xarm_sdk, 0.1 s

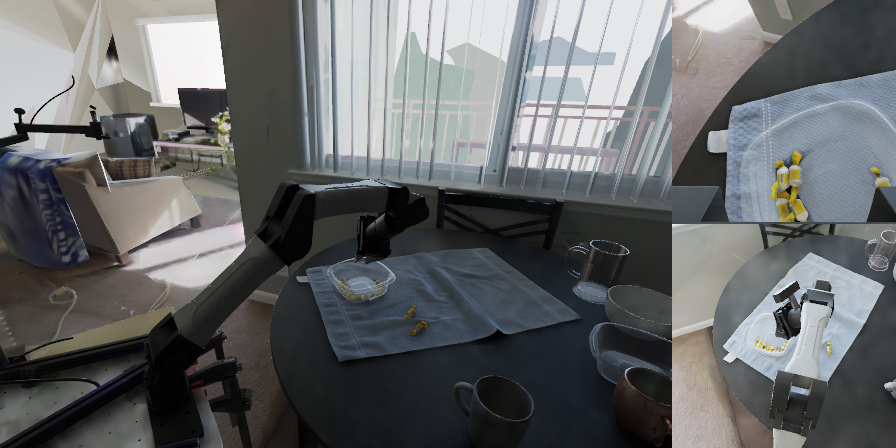R 501 113 129, 10 75 -66, 90 -36 -26, 26. Camera 7 -527 587, 50 77 -40, 84 -54 0
arm.set_servo_cartesian([501.4, 112.5, 128.8, -158.3, -44.9, 52.6])
arm.set_gripper_position(303)

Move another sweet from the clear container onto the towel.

arm.set_servo_cartesian([515.9, 149.4, 96.5, -157.9, -42.7, 50.9])
arm.set_gripper_position(293)
